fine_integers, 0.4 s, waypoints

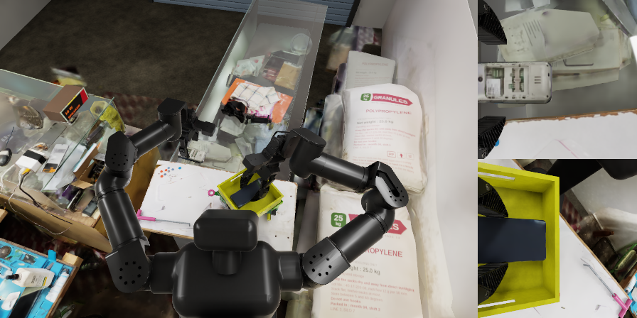R 309 -78 148, -28 41 -87, 82 57 0, 58. L 586 167 39, 1 -3 -100, -95 32 -2, 87. Camera -159 -7 1091, 55 -3 -84, -2 -100 3
30893,-7797,14756,-12400,-23542,-3279,5792,58601,16743,3891,18271,-25408,424,8750

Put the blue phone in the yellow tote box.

30811,-7841,13188,-12370,-23549,-3274,1709,58608,16740,3888,18267,-25404,432,8778
